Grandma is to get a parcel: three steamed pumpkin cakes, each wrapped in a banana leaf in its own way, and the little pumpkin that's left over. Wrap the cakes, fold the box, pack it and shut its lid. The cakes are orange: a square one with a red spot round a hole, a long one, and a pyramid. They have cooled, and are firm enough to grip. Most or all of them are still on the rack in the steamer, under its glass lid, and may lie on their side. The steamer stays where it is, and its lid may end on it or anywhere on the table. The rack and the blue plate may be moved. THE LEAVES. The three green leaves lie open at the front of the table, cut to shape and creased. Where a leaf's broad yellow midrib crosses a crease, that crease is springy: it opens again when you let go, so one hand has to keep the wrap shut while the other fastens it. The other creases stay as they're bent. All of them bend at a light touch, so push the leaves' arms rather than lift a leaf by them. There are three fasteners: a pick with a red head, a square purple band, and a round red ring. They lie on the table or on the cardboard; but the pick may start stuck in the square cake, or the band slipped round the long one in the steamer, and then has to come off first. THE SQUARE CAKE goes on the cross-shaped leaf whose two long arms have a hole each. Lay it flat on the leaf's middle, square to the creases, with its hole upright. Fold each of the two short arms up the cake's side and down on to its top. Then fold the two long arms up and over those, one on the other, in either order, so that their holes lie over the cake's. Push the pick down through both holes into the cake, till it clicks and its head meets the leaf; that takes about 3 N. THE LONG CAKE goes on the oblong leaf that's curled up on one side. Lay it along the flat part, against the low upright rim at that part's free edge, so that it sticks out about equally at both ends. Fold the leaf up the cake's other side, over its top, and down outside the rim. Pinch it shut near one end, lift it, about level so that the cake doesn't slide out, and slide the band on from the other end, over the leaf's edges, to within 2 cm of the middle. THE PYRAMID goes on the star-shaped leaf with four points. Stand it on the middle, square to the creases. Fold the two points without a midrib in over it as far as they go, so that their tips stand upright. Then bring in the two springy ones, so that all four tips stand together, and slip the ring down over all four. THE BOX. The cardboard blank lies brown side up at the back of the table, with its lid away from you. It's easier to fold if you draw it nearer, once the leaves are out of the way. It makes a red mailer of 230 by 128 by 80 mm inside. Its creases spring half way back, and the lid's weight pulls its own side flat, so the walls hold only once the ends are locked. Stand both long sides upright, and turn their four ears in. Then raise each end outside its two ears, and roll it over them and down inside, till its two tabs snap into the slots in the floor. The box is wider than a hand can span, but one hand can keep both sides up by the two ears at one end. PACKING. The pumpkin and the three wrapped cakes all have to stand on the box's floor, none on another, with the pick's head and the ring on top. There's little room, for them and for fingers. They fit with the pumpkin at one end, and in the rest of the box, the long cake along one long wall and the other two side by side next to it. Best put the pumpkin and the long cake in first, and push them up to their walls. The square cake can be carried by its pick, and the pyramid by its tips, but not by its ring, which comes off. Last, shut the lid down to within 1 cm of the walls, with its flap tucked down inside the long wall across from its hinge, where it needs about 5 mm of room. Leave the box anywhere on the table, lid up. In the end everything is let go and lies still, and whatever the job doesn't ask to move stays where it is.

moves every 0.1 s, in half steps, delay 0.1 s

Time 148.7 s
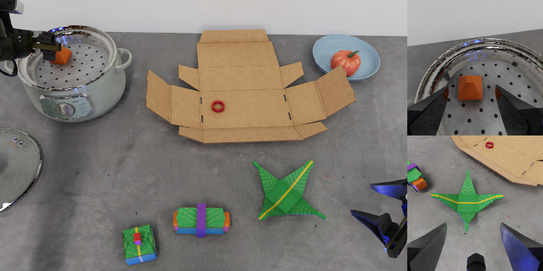C555 R575633310445564554570499572064 L412630407514561578599499483054

L494506506
L494506506
L493508505
L493506505
L496504506
L496504506
L495504504
L495504504
L496504506
L496502506
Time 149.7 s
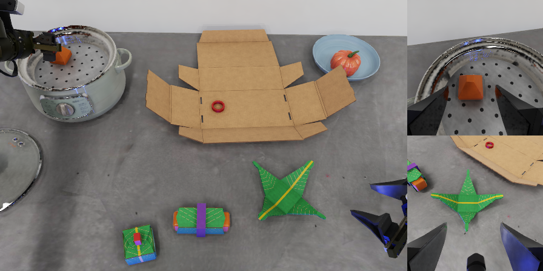C555 R575633310445564554570499572064 L411631407514562577599499483054

L495502504
L498526520497498503500
L501546534493498505500
L503556533489498504500
L503546522489500504500
L501534515494500502500
L498530511
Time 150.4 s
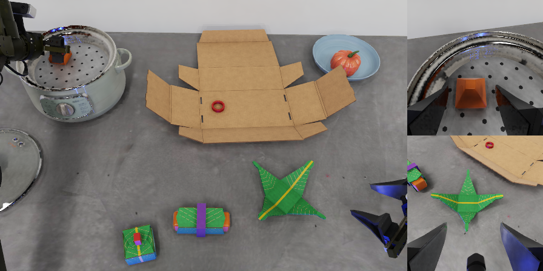C555 R575633310445564554570499572064 L412639412513566574599499483054

L500530513
L500520511
L500516511
L500516511
L501520510
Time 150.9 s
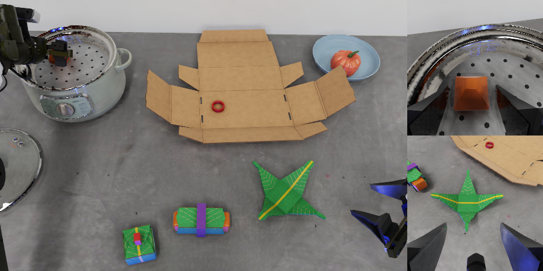C555 R575633310445564554570499572064 L412643414514567573599498483054

L501520510
L500520511
L499516509
L498510507
L498510505
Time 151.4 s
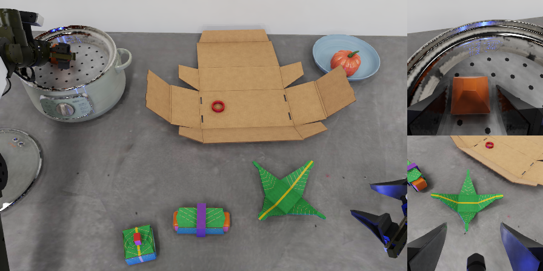C555 R575633310445564554570499572064 L413646415514566574599499483054

L497510503499498503460
L497510503499498503460
L499510503499498503460
L499510503499498503460
L497510503499498503460
